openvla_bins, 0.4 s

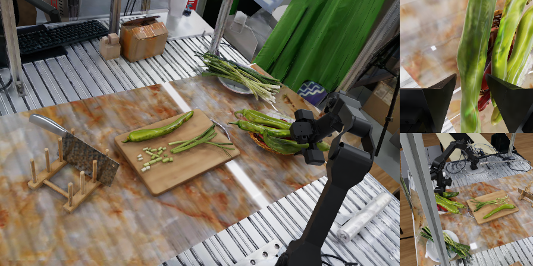R 318 43 1129, -40 44 80, -7 -89 46, 56. Camera 804, 23 -68 -69

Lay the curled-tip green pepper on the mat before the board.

128 128 128 129 128 128 118
